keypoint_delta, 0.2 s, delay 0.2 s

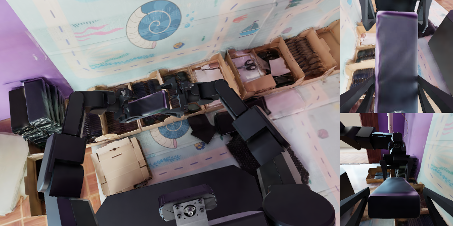R -30 841 381, -99 3 -15, -15 -3 99, 99. L -121 882 367, 81 57 12, 14 0 -99, 71. Camera 1182, 0 93 36, 100 0 0

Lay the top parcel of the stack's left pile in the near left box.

R497507498499500499499502499 L500500500495500541506501459
